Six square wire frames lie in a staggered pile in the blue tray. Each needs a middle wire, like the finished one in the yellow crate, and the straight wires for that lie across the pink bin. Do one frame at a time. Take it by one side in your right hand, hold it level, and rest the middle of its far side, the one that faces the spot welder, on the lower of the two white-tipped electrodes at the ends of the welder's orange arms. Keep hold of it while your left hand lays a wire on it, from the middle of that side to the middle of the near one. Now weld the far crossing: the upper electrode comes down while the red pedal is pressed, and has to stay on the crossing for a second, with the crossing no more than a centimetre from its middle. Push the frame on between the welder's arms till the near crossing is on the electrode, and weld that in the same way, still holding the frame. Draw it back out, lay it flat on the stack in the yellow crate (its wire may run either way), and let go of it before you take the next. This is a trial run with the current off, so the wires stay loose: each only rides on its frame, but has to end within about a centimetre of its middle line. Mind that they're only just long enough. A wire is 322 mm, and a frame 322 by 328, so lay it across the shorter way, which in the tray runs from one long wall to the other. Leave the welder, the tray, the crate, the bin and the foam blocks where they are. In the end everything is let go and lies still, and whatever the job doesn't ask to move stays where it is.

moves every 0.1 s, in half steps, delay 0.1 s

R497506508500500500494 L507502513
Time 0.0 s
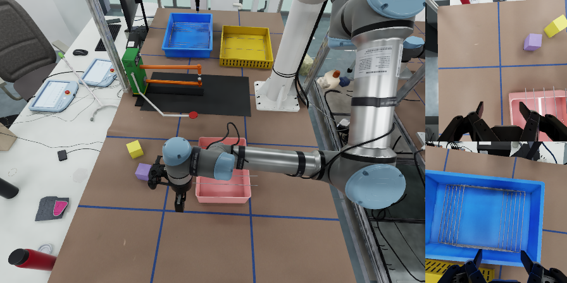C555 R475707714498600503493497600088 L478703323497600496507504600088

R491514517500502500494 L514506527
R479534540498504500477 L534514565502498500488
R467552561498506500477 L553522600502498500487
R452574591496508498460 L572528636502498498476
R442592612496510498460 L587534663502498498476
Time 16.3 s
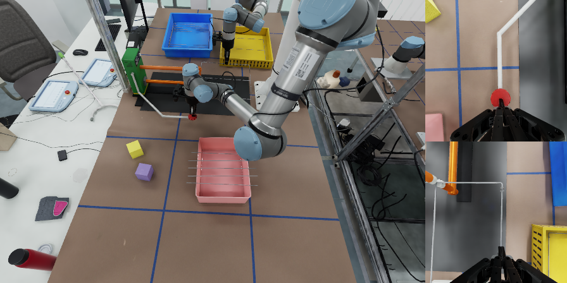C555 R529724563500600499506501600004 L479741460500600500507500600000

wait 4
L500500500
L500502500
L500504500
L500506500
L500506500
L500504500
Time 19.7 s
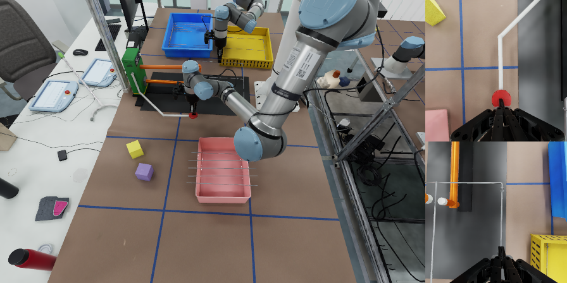C555 R512722564501600499506501600004 L480736460500600500506500600000

R281498516 L498496502
R277496516
R275496516
R275496516
R285496517
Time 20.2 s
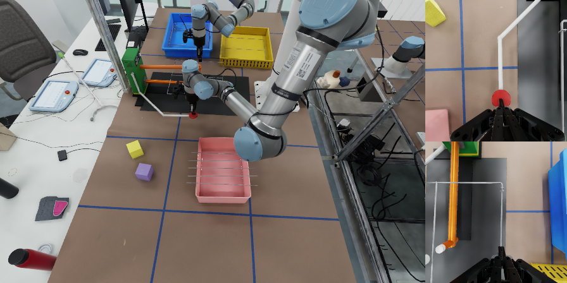C555 R479722566501600499506501600004 L479735460500600500506500600000

R295496516
R335496515
R371498512
R416498507
R448498507
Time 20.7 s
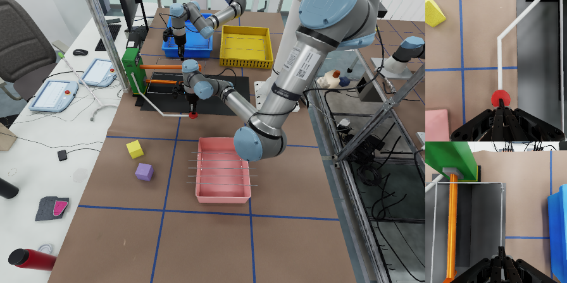C555 R453722568501600499506501600004 L479735460500600500506500600000

R472504504
R486510503
R492514503
R496518502
R496514500 L500514500
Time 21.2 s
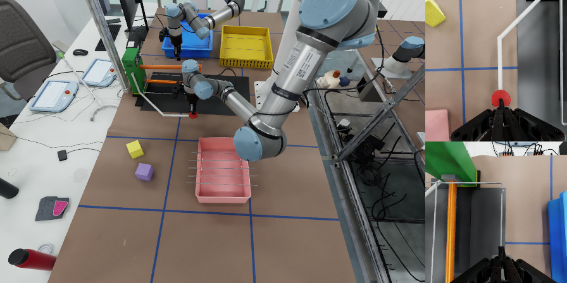C555 R450723568501600499506501600004 L479735460500600500506500600000

R498512500 L500528500
R500508500 L500538500
R502506498 L500544500
R502504498 L502536500
R502504500 L502526500
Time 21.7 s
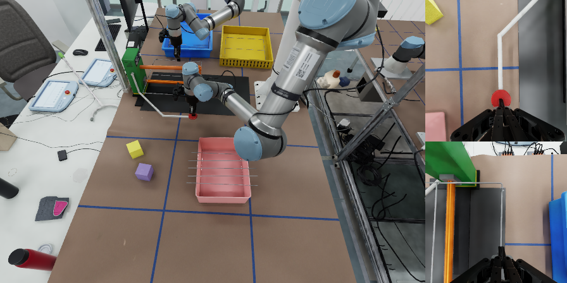C555 R450724568501600499506501600004 L479740460500600500506500600000

L502514500
L500508500
hold
hold
hold
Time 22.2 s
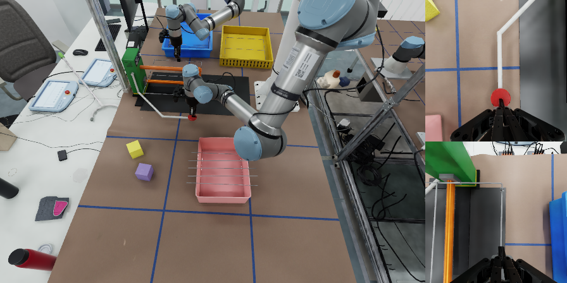C555 R450724568501600499506501600004 L479742460500600500506500600000

L502502498
L502502498
L502502498
L502500498
L502500498
L502500498
L504500498
L504500498
L504500498
L502500498
L504500498
L502500498
L502502496
L502502498
L502502498
L502502498
L502502498
L502502498
L502502498
L502502496
L504486496
L502472496
R506490497 L511438485
R514480499 L516406473
R556480495 L533378439
R596486495 L548362409
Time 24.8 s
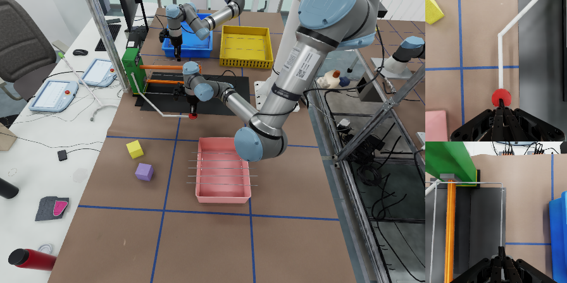C555 R451723568501600499506501600004 L481735458500600500506500600000

R646492493 L571380373500498500514
R684496490 L587404346
R708498489 L599436326500496500507
R722500488 L606460316500496500507
R730500487 L609474309500496500505
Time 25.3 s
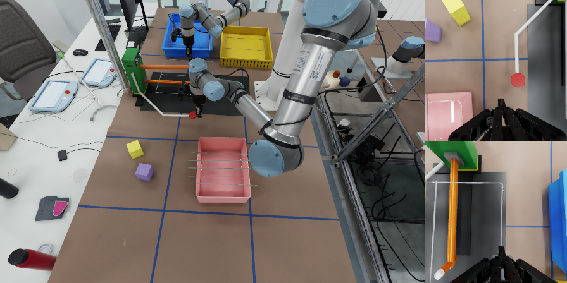C555 R475722566501600499506501600004 L492721437500600499505501600014

R734500489 L611482307
R734498489 L613486305
R734498489 L613488305502498500506
R732498489 L610490315502498500508
R728498490 L605490324502496500506
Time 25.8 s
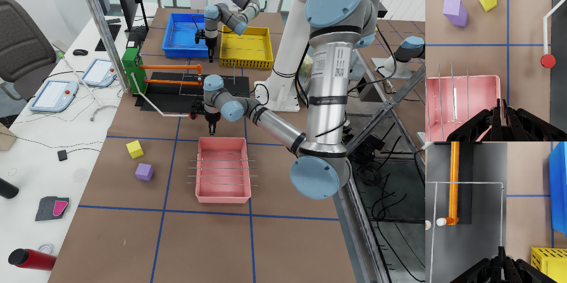C555 R511722564501600499506501600004 L509720407500600500504500600010

R695498523 L584490358500498500507
R662498556 L566490390500498500506
R619498614 L544490430
R586498657498502500496 L526492459
R563498691 L514492479
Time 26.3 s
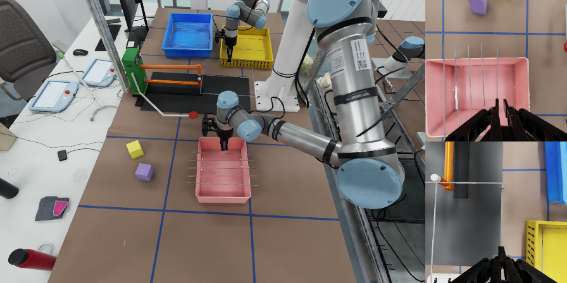C555 R535722570501600499506501600004 L519720390500600500503500600017

R549496712498504502496 L505492491
R544496721 L502492496
R542494727500506500496 L500494500
R550494726 L500494500
R556494726 L500496502
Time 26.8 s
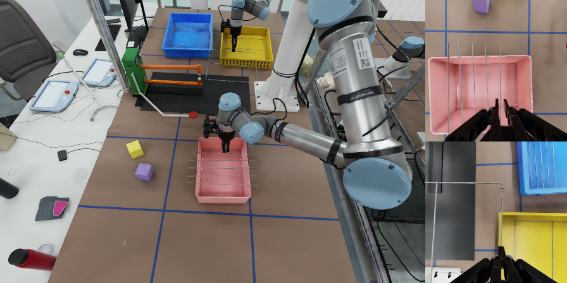C555 R544722605501600499508501600004 L520719388500600500503500600017

R564496725
R570496723
R576500722
R580504720
R584514719500498500496
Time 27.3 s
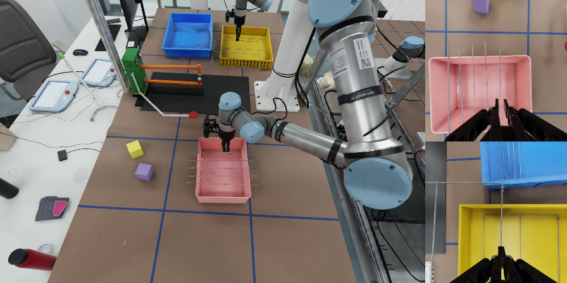C555 R554723638501600499509501600004 L520718388500600500503500600017

R586520719
R588528719
R590532719
R587536709
R582538699
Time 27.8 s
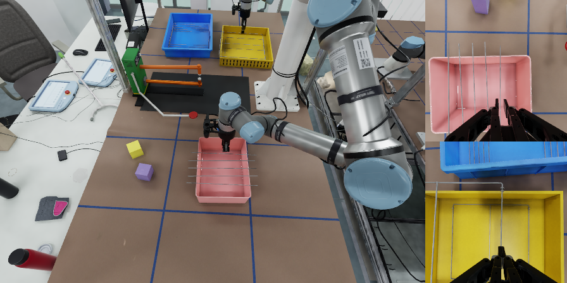C555 R567727671501600498508502600004 L520719388500600500503500600017

R567534663
R554528628
R536518585
R521510552
R511504529
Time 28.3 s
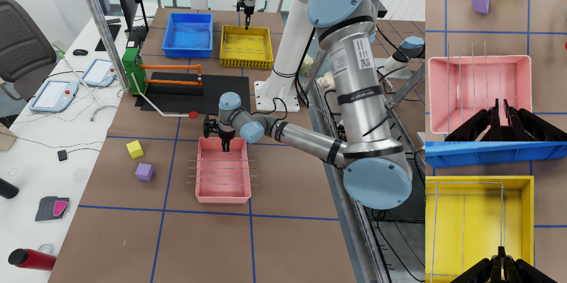C555 R575731691501600498507502600004 L520719388500600500503500600017

R505502516
R503500510
R503500506
R500500504
hold
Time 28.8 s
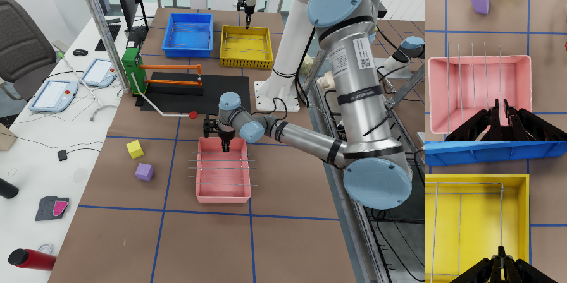C555 R576732692501600498508502600004 L520719388500600500503500600017

hold
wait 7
R498512498498498502496
R498522500
R496552502
R496576504
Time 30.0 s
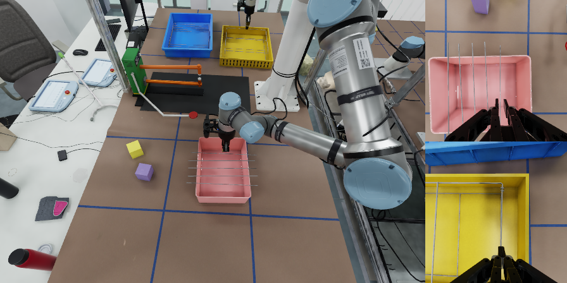C555 R576733693500600498507502600004 L520719388500600500503500600017

R496596502
R496608502
R498596500
R500580500
R500554500
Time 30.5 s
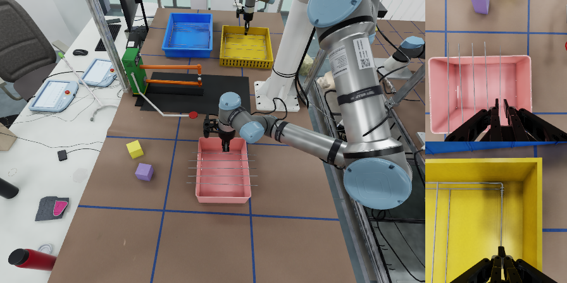C555 R575746693500600498507502600004 L520719388500600500503500600017

R500534500
R500518500500500500514
R500508500500500500510
R500504502500500500510
R500502502500500500510
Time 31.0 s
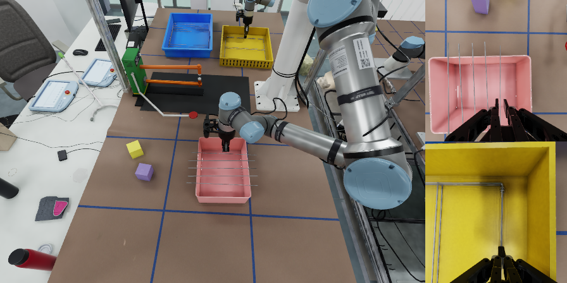C555 R575751693500600498507502600013 L520719388500600500503500600017

R500488502
R500472500
R500430500
R498392504
R471374517
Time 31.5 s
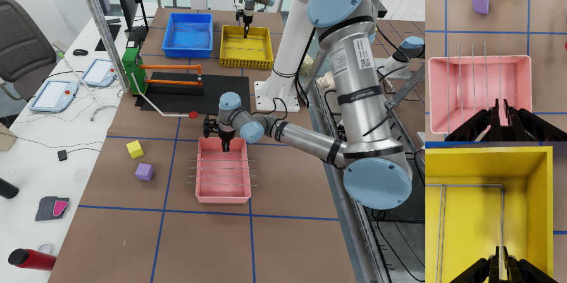C555 R575747693500600498507502600014 L520719388500600500503500600017

R444368527
R397396543
R361426559500498500500
R331454565
R312472571
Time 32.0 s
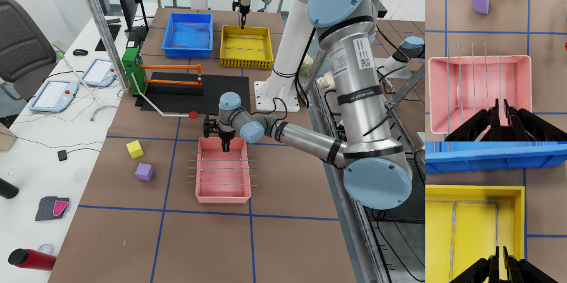C555 R562732699500600499506501600014 L520719388500600500503500600017

R302482578498498500500
R296486580
R294490581500498500500
R295490583
R297492582500496500500
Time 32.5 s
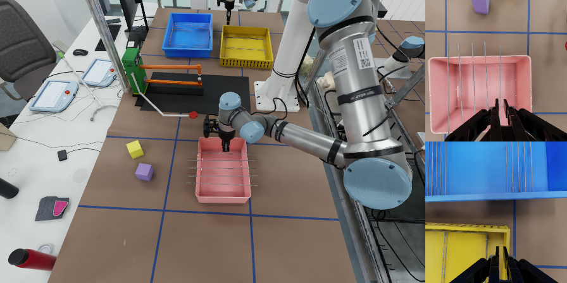C555 R531731710500600499505501600014 L520719388500600500503500600017

R297492582
R297492582
R297494582
R297494582500498500500
R296494580
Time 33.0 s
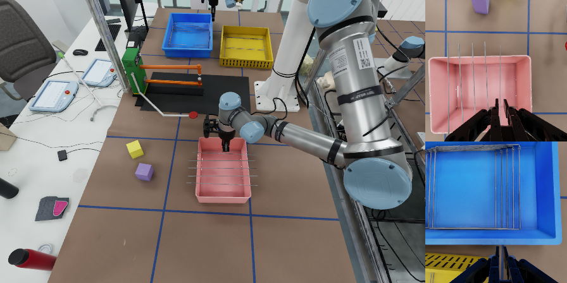C555 R501730723500600499503501600014 L520719388500600500503500600017

R296498580502496500500
R298502580
R318528573
R335550567
R376558551
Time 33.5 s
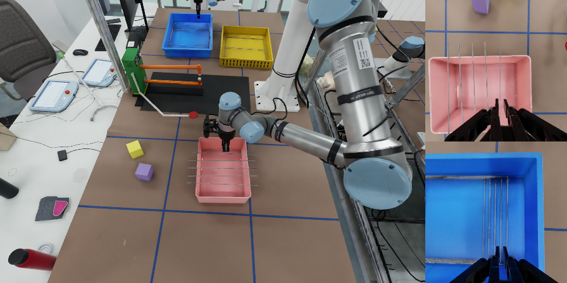C555 R471733734500600500502500600014 L520719388500600500503500600017

R411558536
R446542523
R471528513
R486516505
R494508503
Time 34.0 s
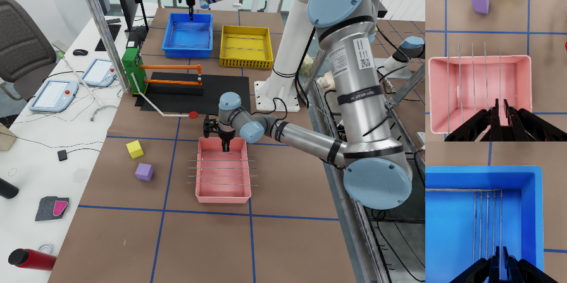C555 R460739739500600500501500600014 L520719388500600500503500600017

R498504502
hold
hold
hold
hold
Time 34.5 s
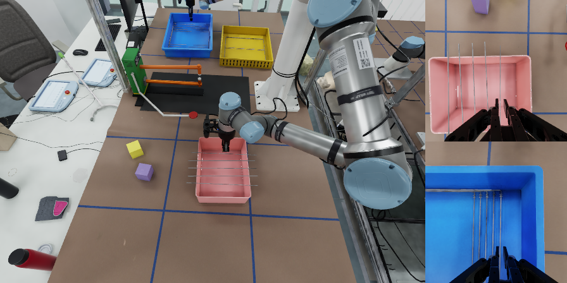C555 R459740739500600500501500600014 L520719388500600500503500600017

R502508500 L500512500
R504518500 L502522498
R504538502 L502544498
R504554504 L502560498
R502554502 L500562500
R500550502 L500556500
R500536502 L500540500
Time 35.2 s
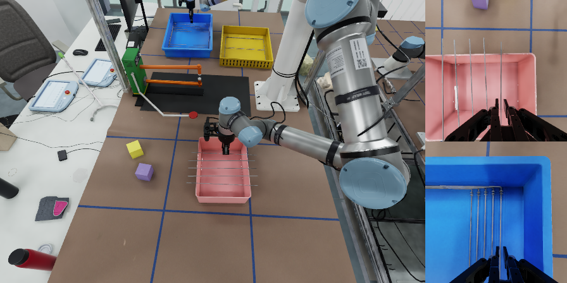C555 R460746739500600500501500600014 L521725388500600500503500600017

R500524500 L500526500
R500512500 L500514500
R500506500 L498508500
R500502500500500500486 L498504502500500502483
R500500500500500500486 L498500502500500500483
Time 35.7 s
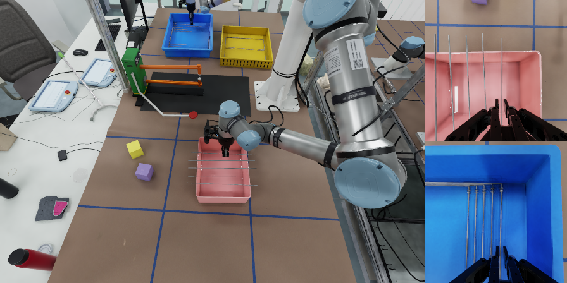C555 R460749739500600500501500600014 L521729388500600500503500600017

R500500500500500500486 L500498500500500500483
L500496500
R500488500 L500486500500500500489
R500478500 L500476500
R500444500 L500452500
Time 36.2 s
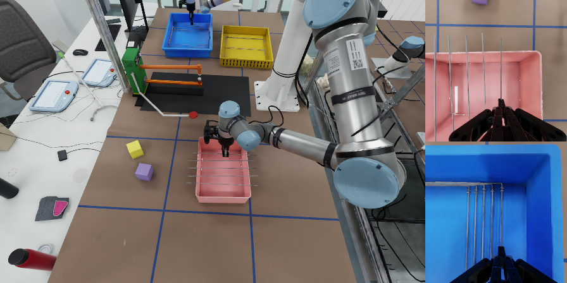C555 R460749739500600500501500600004 L520728388500600500503500600004

R502416504 L502434500
R502392504 L502432498
R502376504 L502436498
R504390504 L502454498
R504408502 L502470498
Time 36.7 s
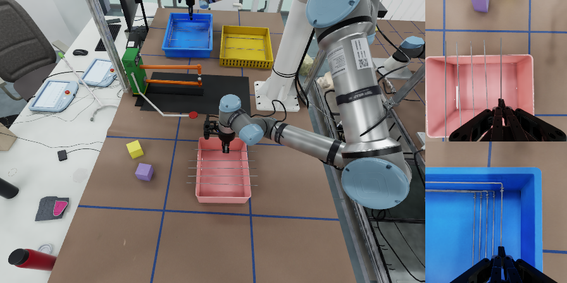C555 R460735739500600500501500600004 L520720388500600500503500600004

R504438502 L502484500
R504462502 L502492500
R502480504 L500496500
R502490504
R502494504
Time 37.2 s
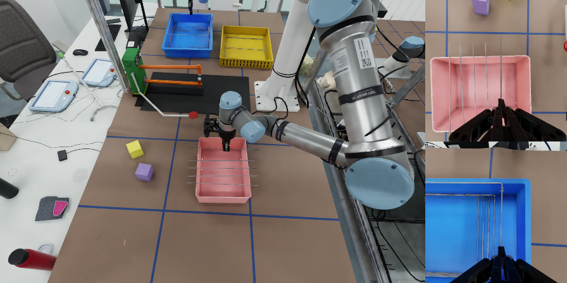C555 R460727739500600500501500600004 L521717388500600500503500600004

hold
hold
hold
hold
hold
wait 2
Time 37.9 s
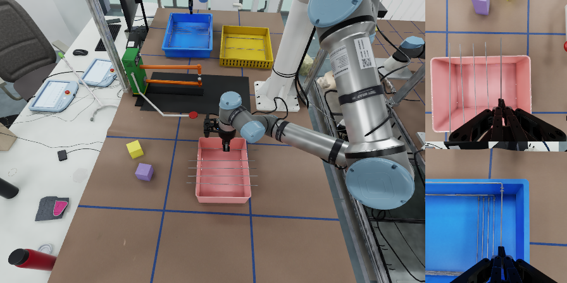C555 R460727740500600500501500600004 L521718388500600500503500600004

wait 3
R507498485
R514494473
R537484438500498500496
R558476410
R579470374500496500496
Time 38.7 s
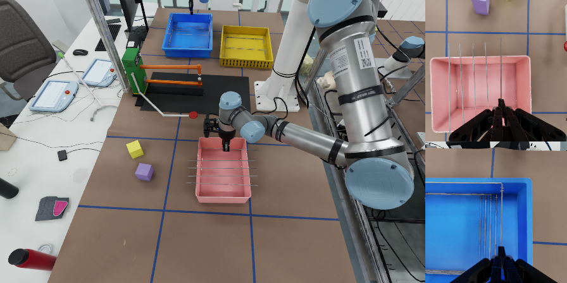C555 R462727736500600500501500600004 L520718388500600500503500600004

R597466349
R607472330500494500496
R614478319500494500496
R618484313500494500496
R620490311500494500496
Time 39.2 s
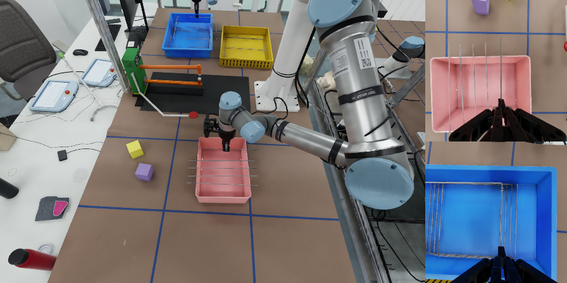C555 R475723713500600500499500600004 L521718388500600500503500600004

R619492309498494500496
R619494309498494500496
R617496307498494500496
R617496307500494500496
R615496307
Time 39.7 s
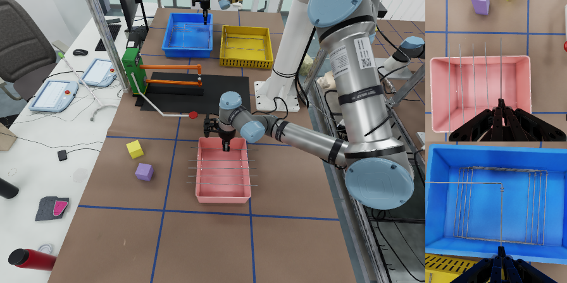C555 R495722681500600499495501600004 L520718388500600500503500600004

R615496307500494500496
R613496307 L501500514
R613496305 L502500528
R611496303 L502498572
R609496304 L504498612
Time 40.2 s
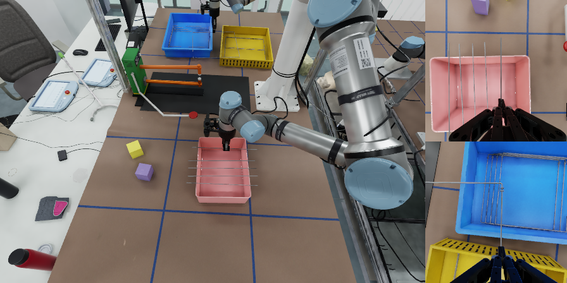C555 R511722652500600500493500600004 L521718390500600500503500600004

R605496302 L504496656500502500496
R603496300 L507494686
R594496295498504500496 L506494706
R588496293498506500496 L507492718500502502496
R578496290500510500496 L508492724
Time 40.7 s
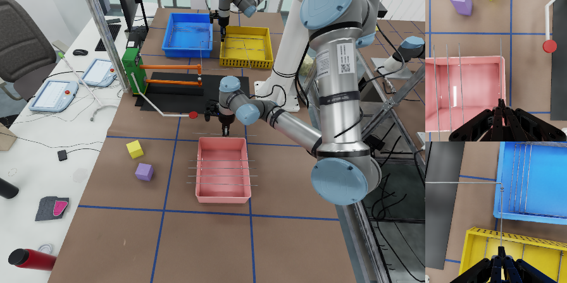C555 R526722621500600499493501600004 L521717415500600500503500600004

R569496287500512500496 L510492726500504502496
R555496284500514500496 L510492726
R545496281500516502496 L510492728
R531496280500516502496 L510492728
R519498283500516502496 L510494726
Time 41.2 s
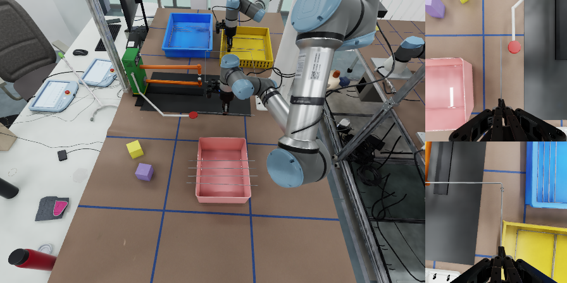C555 R535722589500600499500501600004 L522716449499600500505500600004

R494498316500512500496 L510494726500502500496
R472498348500510500496 L510496726
R457498399500506500496 L510506726
R448500438 L510514726
R457500470 L512528724
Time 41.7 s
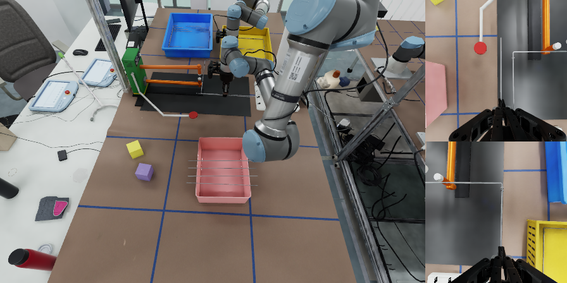C555 R533722565500600499505501600004 L523716483499600500506500600004

R469498487 L514538722
R480504496 L514536700
R488508499 L514530679
R492512501 L513522645
R494516501 L510518616
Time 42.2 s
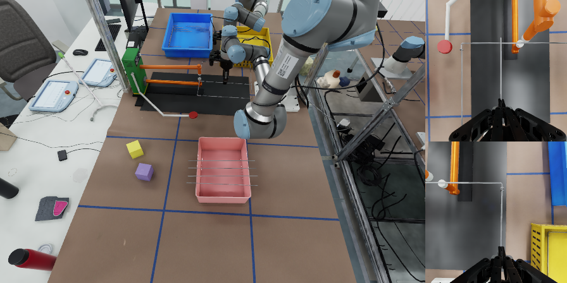C555 R530723563500600499506501600004 L525721513499600500506500600004

R496512500 L507520578
R498510502 L506522548
R498506502 L504518528
R498504502 L503514516
L503508510
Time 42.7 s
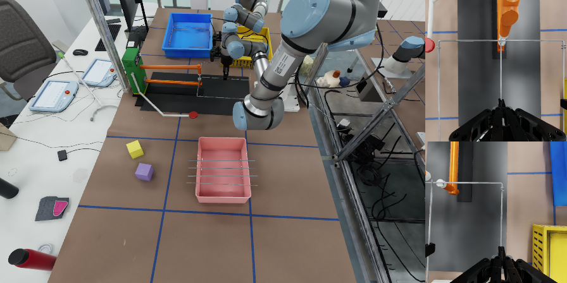C555 R529724563500600499506501600004 L525723522499600500506500600004

L503504506
L502502504
L502502504
hold
hold
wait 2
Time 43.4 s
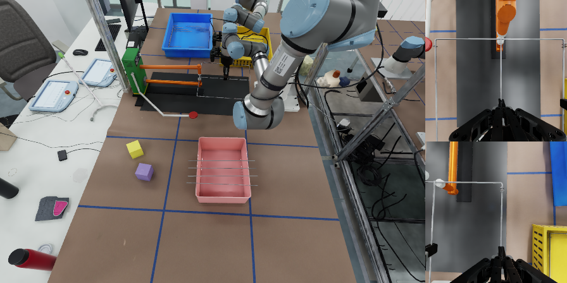C555 R529724563500600499506501600004 L525724523499600500506500600004

hold
hold
L498500498
L496502498
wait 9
L502500500500502500514
L502500500500502500511
L502500500500502500511
L502498500500500500511
